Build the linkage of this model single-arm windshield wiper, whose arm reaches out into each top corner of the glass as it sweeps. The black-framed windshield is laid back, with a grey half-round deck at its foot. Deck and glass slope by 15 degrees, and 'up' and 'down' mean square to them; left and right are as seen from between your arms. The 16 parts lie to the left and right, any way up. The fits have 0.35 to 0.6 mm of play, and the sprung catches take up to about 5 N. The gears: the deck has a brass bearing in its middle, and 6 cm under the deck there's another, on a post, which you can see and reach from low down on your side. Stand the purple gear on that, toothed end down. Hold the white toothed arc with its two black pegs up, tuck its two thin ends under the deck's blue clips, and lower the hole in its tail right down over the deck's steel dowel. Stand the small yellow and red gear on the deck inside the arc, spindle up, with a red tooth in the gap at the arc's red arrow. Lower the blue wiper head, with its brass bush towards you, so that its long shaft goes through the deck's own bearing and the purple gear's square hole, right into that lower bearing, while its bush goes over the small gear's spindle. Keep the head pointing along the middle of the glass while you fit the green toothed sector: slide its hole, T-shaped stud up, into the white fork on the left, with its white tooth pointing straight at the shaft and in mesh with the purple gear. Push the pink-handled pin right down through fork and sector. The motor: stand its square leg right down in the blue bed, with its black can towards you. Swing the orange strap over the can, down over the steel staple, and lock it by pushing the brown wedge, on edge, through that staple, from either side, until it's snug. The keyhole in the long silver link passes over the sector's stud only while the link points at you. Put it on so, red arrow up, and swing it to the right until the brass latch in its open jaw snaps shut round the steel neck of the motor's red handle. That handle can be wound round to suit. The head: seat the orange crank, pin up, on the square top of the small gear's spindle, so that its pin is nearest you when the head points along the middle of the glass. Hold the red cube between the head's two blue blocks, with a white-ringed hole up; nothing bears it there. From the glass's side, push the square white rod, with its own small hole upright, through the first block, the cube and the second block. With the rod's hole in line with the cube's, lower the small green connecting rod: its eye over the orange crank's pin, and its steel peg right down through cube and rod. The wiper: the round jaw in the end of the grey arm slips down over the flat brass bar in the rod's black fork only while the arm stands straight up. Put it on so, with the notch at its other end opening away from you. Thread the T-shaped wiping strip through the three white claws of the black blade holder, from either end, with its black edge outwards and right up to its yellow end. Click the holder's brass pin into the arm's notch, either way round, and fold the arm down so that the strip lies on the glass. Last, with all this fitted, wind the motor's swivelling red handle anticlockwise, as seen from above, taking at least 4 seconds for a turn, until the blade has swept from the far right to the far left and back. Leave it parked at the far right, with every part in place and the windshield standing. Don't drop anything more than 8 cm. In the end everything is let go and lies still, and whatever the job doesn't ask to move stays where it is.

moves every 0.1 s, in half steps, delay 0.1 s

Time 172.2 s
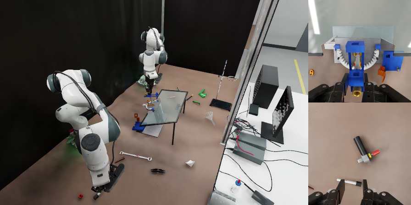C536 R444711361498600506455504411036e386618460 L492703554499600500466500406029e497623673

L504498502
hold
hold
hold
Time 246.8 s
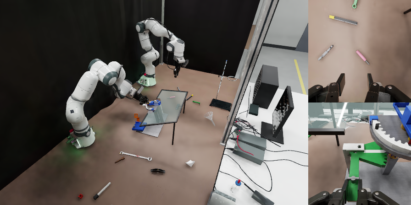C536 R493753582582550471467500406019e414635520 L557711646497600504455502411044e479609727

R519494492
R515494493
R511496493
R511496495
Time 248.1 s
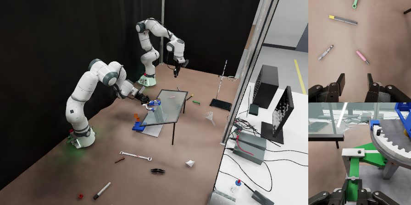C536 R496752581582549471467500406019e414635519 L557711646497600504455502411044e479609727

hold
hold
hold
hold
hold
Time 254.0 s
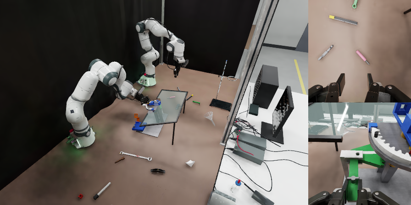C536 R497752579584545470467499406019e414636520 L557711646497600504455502411044e479609727

R457510488504506498490
R455510486504506498490
R451510485504506498490
R449512485504506498490
R445512483504506498490
R443514483504506498490
R443514483504506498490
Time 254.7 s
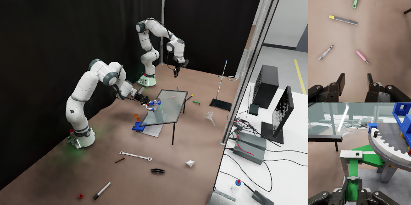C536 R496752579585544470468498405019e414636520 L557711646497600504455502411044e479609727

R443512483506506499490
R447512485506506501490
R457510490506504503490
R463510491506506503490
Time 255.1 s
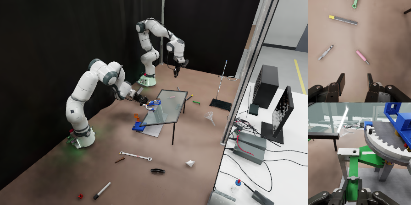C536 R494752578585543470467498405019e414635521 L557711646497600504455502411044e479609727

R465508493506506503490
R467508493506506503490
R467508493506506503490
R467508493506506503490
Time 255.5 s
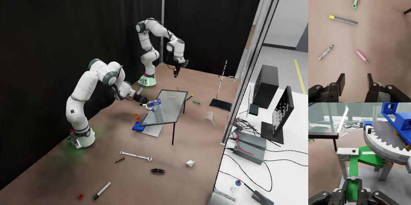C536 R494752578585543470467499406019e413635521 L557711646497600504455502411044e479609727

R465508491506506503490
R463510491506506503490
R463510491506506503490
R463510491506506503490
R463510491506506503490
R463510491506506503490
R463510491506506503490
R463510491506506503490
R463510491506506503490
R463510491506506503490
R480504494506506503514
R498500500506506503509
R488494503506506503509
R475488508504504502500
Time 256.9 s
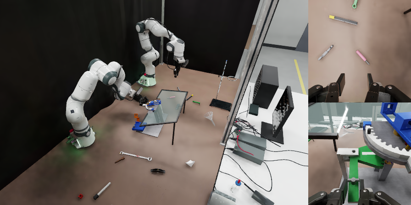C536 R494752578585543470467499406027e413635521 L557711646497600504455502411044e479609727

R473492508504504504500
R467494509504504504500
R465498507502504504500
R467500505
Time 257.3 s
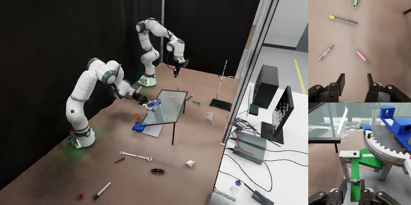C536 R492749579585543470466500406028e411634521 L557711646497600504455502411044e479609727

R467502505
R469502505502502504500
R471500505504502504500
R472500503504504504500
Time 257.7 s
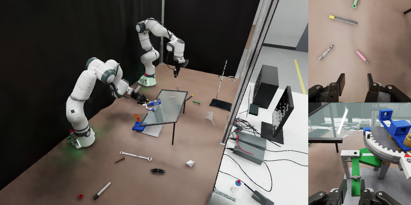C536 R488748581585542470467500406028e410633521 L557711646497600504455502411044e479609727

R476502502504504504500
R480504500504504504500
R484508501504504504500
R486510499503504506500
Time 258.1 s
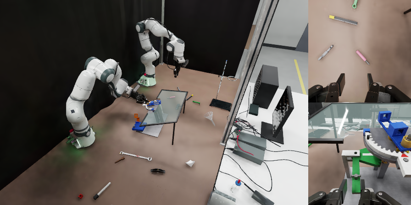C536 R487747581585542470467500406028e409632521 L557711646497600504455502411044e479609727

R488510499503504506500
R488510499504504504500
R492508501
R494508501
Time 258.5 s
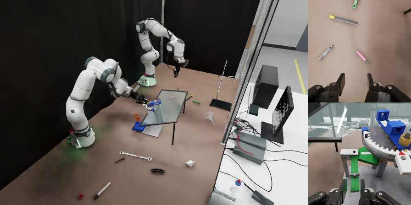C536 R486747581585543469466500406028e409631521 L557711646497600504455502411044e479609727

R496506502
R498504502
hold
hold
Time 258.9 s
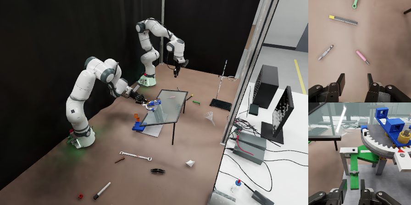C536 R485748581584544469465501406028e409631521 L557711646497600504455502411044e479609727

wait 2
R510514497500494504500
R517524494499490506500
R523530490499488508500
R525524490499486506500
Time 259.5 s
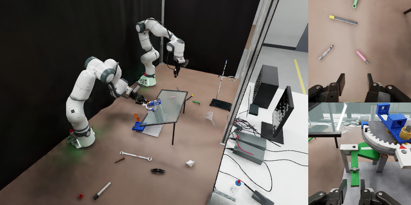C536 R485750581583547470466501406028e409631521 L557711646497600504455502411044e479609727

R529516493498488504500
R529512495498488502500
R528508499496490500500
R524506500496490498500
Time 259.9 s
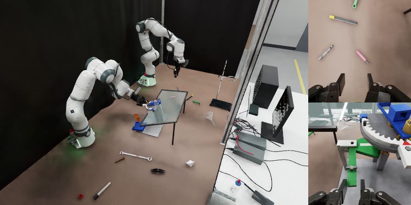C536 R487753579582550473468502405028e410632520 L557711646497600504455502411044e479609727

R526506502496490498500
R528510503496490498500
R528512501496492500500
R526512502496492500500
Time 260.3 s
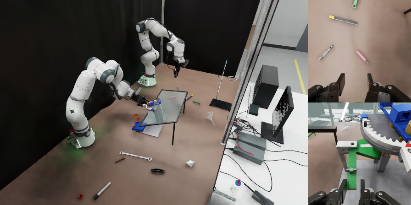C536 R488753578583550474469502405028e410632519 L557711646497600504455502411044e479609727

R522510504496492500500
R519508508496492500500
R517508508496492500500
R517508508496492498500
R517508508496492498500
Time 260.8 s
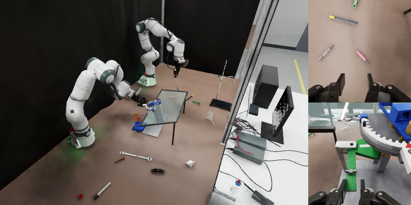C536 R489754578583550474469502405028e411632519 L557711646497600504455502411044e479609727

R516510505496494500500
R510512503
R508510505
R505504507
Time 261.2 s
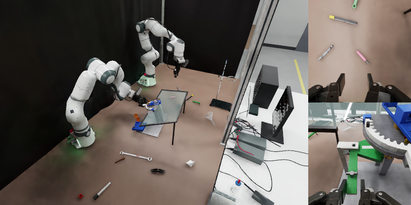C536 R491754578584549475472500404028e412632519 L557711646497600504455502411044e479609727

R503500506
R501498506
R500498504
hold
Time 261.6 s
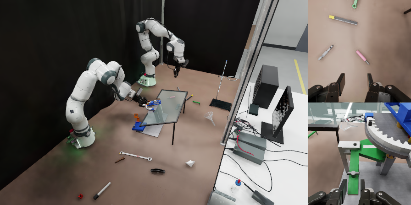C536 R492755579584549476472500404028e412633519 L557711646497600504455502411044e479609727

hold
R498500502500500500473
R498500500500500500473
R498500500500500500473
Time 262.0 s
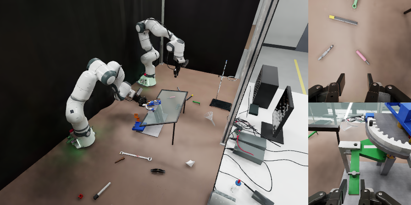C536 R491755579584549476472500404023e412633519 L557711646497600504455502411044e479609727

R498500500500500500481
R498500500500500500482
R498500500500500500482
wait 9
R500500502
R502500504
R503500508
R505500511
R505500514500504500490
R505500516500506500490
